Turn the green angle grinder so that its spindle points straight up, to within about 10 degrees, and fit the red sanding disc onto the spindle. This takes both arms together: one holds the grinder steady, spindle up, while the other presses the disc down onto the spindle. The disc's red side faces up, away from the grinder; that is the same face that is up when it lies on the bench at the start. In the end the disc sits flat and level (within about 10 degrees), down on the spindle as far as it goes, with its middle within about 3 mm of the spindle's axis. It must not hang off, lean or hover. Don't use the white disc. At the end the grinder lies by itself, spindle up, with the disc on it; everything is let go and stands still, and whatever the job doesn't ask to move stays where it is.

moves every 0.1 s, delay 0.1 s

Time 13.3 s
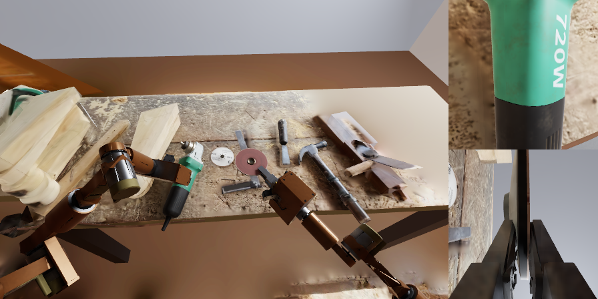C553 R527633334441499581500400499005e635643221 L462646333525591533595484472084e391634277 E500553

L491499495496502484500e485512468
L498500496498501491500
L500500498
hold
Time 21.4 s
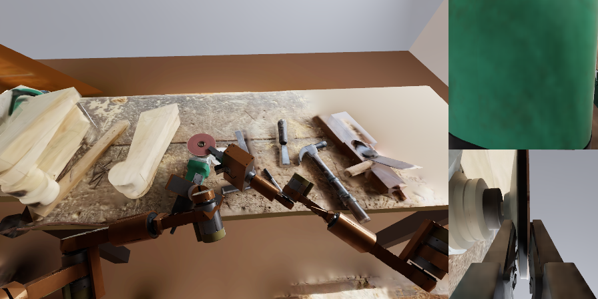C553 R488640358424499565500400499004e617640268 L471661330475584547589540476067e415632277 E500553

R499500499500500500518 L500499500500500500518
R499500499500500500518 L500498500500500500518
R504500496500500500507 L499498500500500500512
R508499493
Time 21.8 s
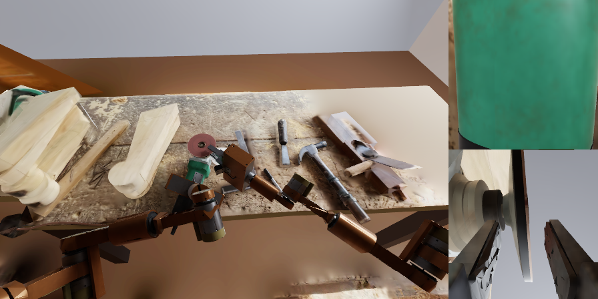C553 R488640357423499564501400500022e618640268 L471660331475584548589539478084e415632277 E500553

R513499490 L502495496e499495509
R516499487 L503489493e501493511
R525498480 L505483491
R534497473 L506480489
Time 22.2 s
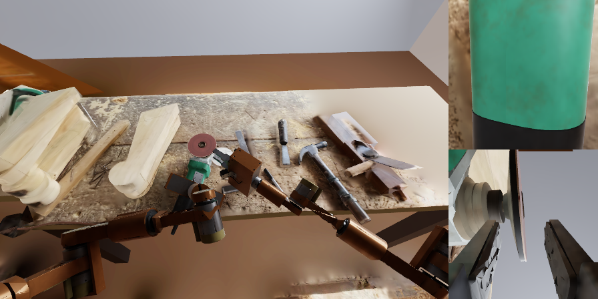C553 R494639352423499564501400500022e624640264 L472657329475584548589539478084e416631280 E500553

R529499478 L508473486
R519500485 L509467484
R509499493 L508474487
R503499498 L506483491e508491511
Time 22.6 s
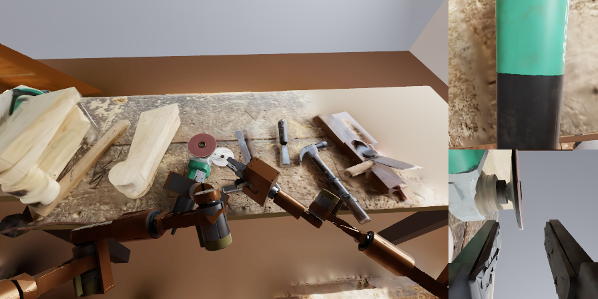C553 R504639344423499564501400500022e634640256 L475645324475584548590539479084e422628281 E500553

L503492495e502493510
L500497499
hold
hold
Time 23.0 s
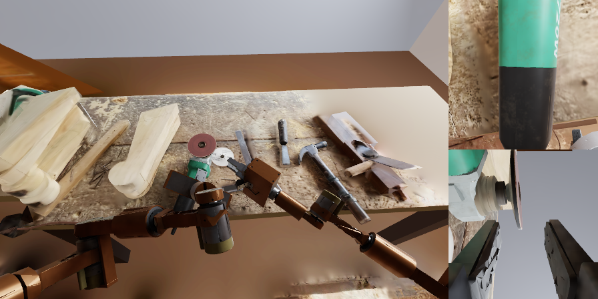C553 R504638344423499564501400500022e634640256 L476642322475584548590539479084e424626284 E500553

hold
hold
hold
hold
hold
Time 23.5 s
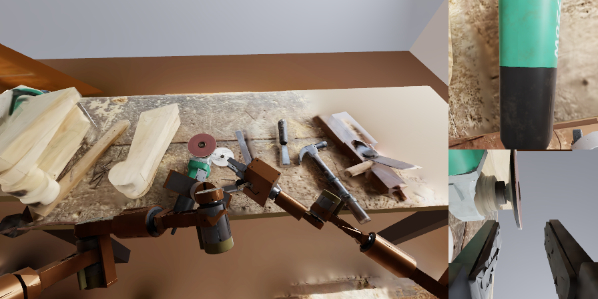C553 R504638344423499564501400500022e634640256 L476642322475584548590539478084e424626284 E500553

hold
hold
hold
hold
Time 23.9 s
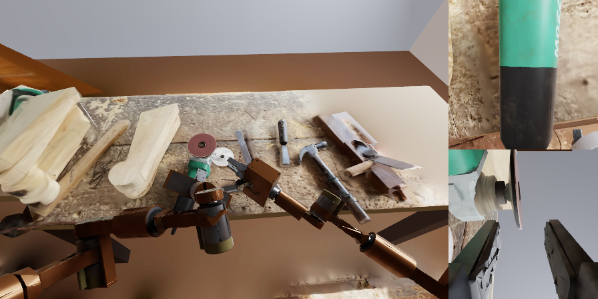C553 R504638344423499564501400500022e634640256 L476642322475584548589539478084e424626284 E500553

hold
hold
hold
hold
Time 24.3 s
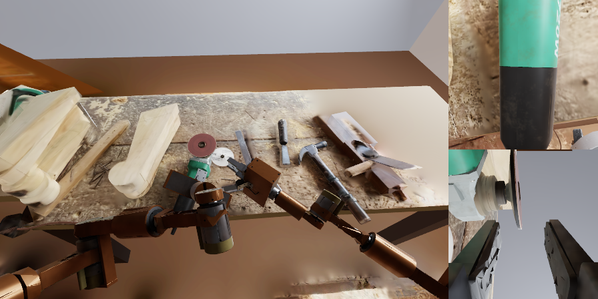C553 R504638344423499564501400500022e634640256 L476642322475584548589539478084e424626284 E500553

done
